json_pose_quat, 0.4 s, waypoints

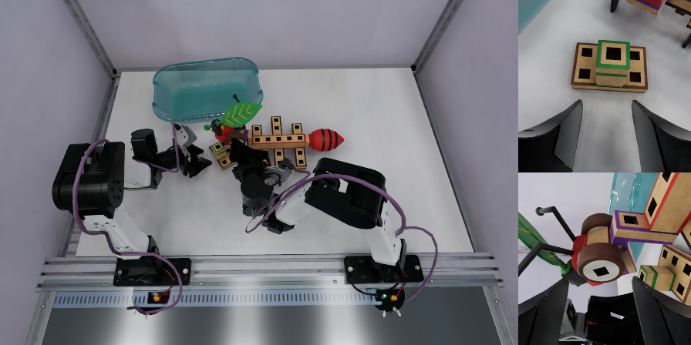R 308 74 142, 100 3 0, 0 -16 -99, 63. L 342 189 43, 51 -80 -31, -83 -55 5, 51. Camera -165 17 872, 48 0 -88, -1 -100 -1
{"right": {"position": [0.308, 0.074, 0.142], "rotation": [0.465, -0.547, 0.450, -0.531], "gripper": 0.063}, "left": {"position": [0.342, 0.189, 0.043], "rotation": [0.293, 0.721, -0.370, 0.507], "gripper": 0.051}}

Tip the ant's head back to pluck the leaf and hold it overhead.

{"right": {"position": [0.275, 0.075, 0.159], "rotation": [0.462, -0.548, 0.449, -0.534], "gripper": 0.064}, "left": {"position": [0.329, 0.204, 0.098], "rotation": [0.301, 0.690, -0.395, 0.527], "gripper": 0.052}}
